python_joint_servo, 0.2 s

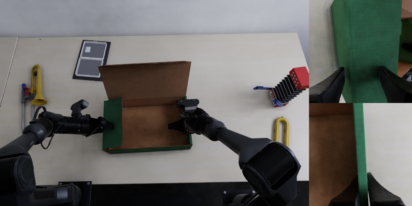R joints 38 106 -53 -12 34 42, 279 -112 43, 21 1 -98, 10 -99 1, 8. L joints 12 91 -32 -60 51 50, 245 203 92, 19 -64 -74, 6 -75 66, 54. Camera 9 -2 911, 39 3 -92, 5 -100 -1
right.servo_j([0.671, 1.843, -0.932, -0.205, 0.600, 0.738])
right.gripper.move(0.008)
left.servo_j([0.211, 1.596, -0.552, -1.040, 0.895, 0.865])
left.gripper.move(0.054)

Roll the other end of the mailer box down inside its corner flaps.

right.gripper.move(0.000)
left.servo_j([-0.028, 1.525, -0.597, -0.832, 0.707, 0.459])
left.gripper.move(0.055)
